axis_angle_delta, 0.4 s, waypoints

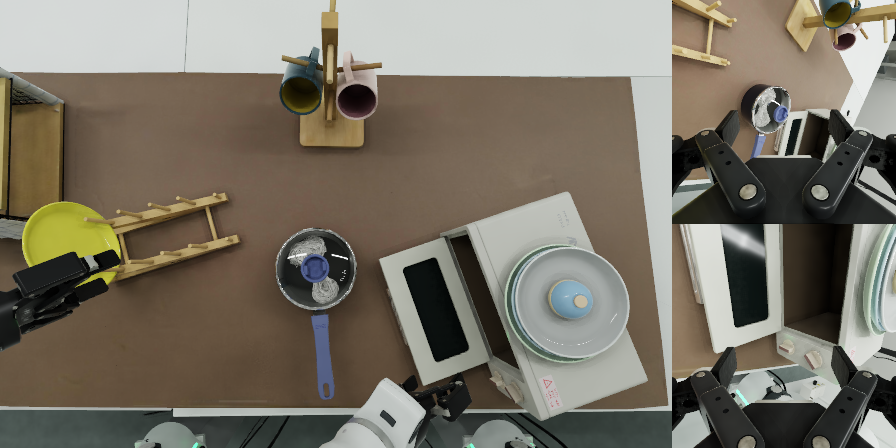R 261 -178 216, 22 -63 -74, 22 -71 67, 87. L 447 303 360, 40 -58 -71, 41 -58 70, 87. Camera 451 0 864, 12 -1 -99, 0 -100 1

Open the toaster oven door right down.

right position: -0.1 0.3 -0.1; rotation: -0.06 0.93 -0.35 1.2; gripper: 8.8
left position: 0.0 0.0 0.1; rotation: 0.53 -0.61 0.60 0.3; gripper: 8.8
